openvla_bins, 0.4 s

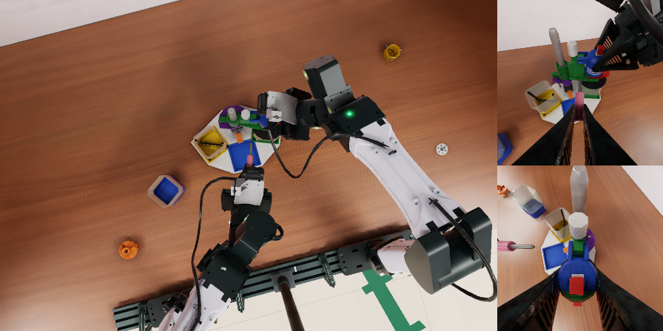R 47 -106 754, -69 -2 73, 6 -100 3, 44. L 1 9 736, 7 -84 54, 100 8 -2, 12. Camera 888, 0 -4 -100

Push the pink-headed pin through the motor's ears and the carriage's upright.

128 128 128 128 128 128 91 131 106 126 124 137 124 0
